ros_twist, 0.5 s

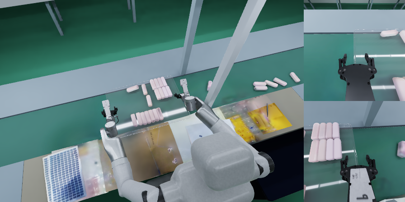R 640 -200 43, 76 -15 -64, -11 -99 10, 70. L 654 339 48, 87 0 -50, 0 -100 0, 70. Camera -51 243 1168, 52 -16 -84, -29 -96 0

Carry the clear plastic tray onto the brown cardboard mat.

right_twist: {linear: {x: 0.011, y: -0.001, z: -0.009}, angular: {x: 0.02, y: 0.00, z: 0.03}}
right_gripper: {position: 0.029}
left_twist: {linear: {x: 0.000, y: 0.005, z: -0.010}, angular: {x: 0.00, y: 0.00, z: -0.01}}
left_gripper: {position: 0.029}
